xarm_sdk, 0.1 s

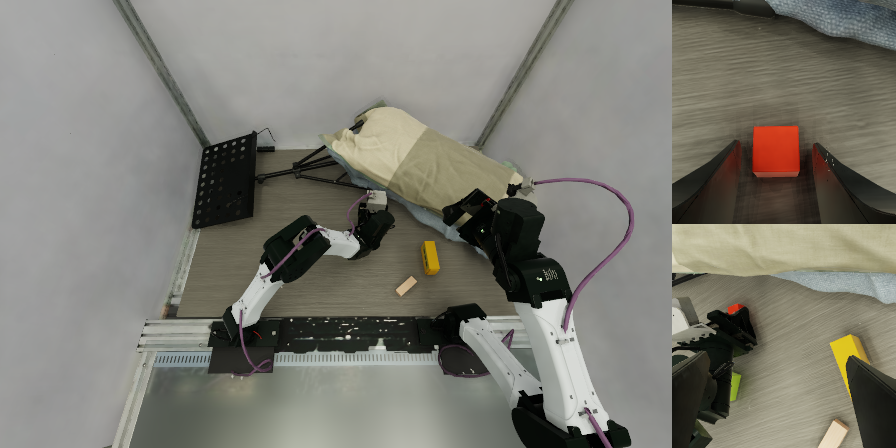R 230 -282 273, 88 -6 -47, -31 -82 -47, 87. L 403 -96 25, 94 -13 -33, -14 -99 -1, 45. Camera -110 12 854, 49 2 -87, -1 -100 -3
right.set_servo_cartesian([229.7, -282.2, 273.1, -135.0, -47.9, -57.4])
right.set_gripper_position(850)
left.set_servo_cartesian([403.1, -95.7, 24.6, -178.1, -70.8, -9.8])
left.set_gripper_position(442)

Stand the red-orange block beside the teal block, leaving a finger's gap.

right.set_servo_cartesian([229.8, -282.2, 273.2, -135.0, -47.9, -57.5])
left.set_servo_cartesian([403.1, -96.1, 24.6, -178.4, -70.8, -9.7])
left.set_gripper_position(433)
